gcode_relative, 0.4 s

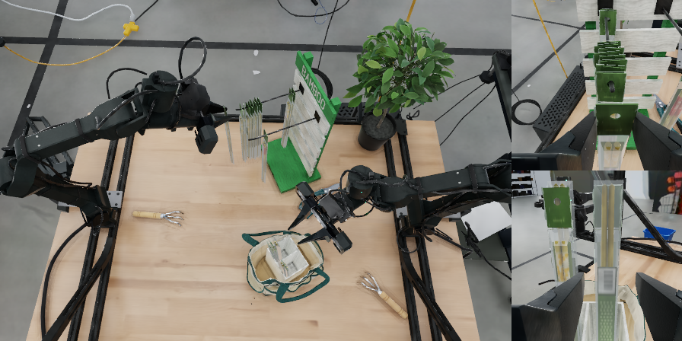R -89 -93 234, -56 82 -13, 83 56 0, 35. L 178 89 327, 35 -82 -45, -92 -40 0, 23. Camera -292 1 1032, 42 1 -91, 3 -100 0

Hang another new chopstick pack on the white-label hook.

T1 G91 G1 X-16.3 Y22.8 Z-36.3 A0.0 B0.0 C0.0 S35.7
T2 G91 G1 X6.9 Y-16.5 Z-2.3 A0.0 B0.0 C0.0 S13.1
